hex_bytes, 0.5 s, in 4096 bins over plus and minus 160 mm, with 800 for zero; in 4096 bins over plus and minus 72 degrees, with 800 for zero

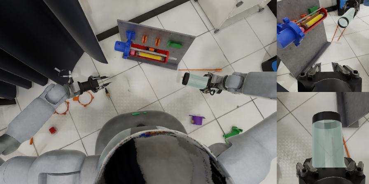R 392 1082 259, -21 95 23, 26 -17 95, 80. L -162 982 253, 75 54 38, 34 17 -92, 29. Camera 1268, 0 98 18, 100 0 0

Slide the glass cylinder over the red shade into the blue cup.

B6DB864016E680578F969800800800800800800B2F
